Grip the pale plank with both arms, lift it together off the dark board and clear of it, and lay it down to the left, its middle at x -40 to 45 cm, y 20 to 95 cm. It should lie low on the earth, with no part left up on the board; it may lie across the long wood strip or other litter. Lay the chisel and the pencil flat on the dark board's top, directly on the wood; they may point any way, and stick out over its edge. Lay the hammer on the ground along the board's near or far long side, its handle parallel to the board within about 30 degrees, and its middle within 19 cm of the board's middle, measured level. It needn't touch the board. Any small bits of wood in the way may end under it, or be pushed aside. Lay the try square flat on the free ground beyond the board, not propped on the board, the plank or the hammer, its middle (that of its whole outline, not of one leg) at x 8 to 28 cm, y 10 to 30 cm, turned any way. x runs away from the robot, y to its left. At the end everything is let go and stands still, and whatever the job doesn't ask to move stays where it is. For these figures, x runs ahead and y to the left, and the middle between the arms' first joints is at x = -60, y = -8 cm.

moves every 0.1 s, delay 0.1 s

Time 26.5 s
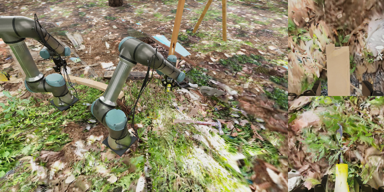C543 R557756552500600500402500519041 L312739593507600501532496595071

R499501500500499500463
R499500500500499500468
R499500501500499500475
R499500500500500500475
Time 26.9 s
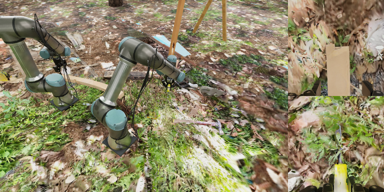C543 R557756552500600500402500519025 L312739593507600501532496595071

R499494500500500500475
R499488500
R499482500
R500477501
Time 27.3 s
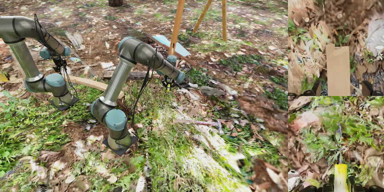C543 R556756552500600500402500519025 L312739593507600501532496595071

R501474501
R501472502
R501472501
R501472501
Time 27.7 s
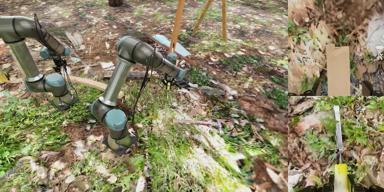C543 R556751552500600500402500519025 L312739593507600501532496595071

R501472501
R501472501
R501472501
R501472501
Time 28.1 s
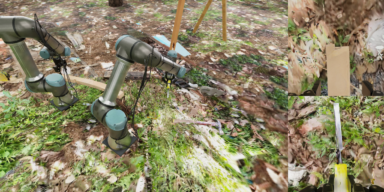C543 R556745552500600500402500519025 L312739593507600501532496595071

R501472501
R501472501
R501477501
R501483501
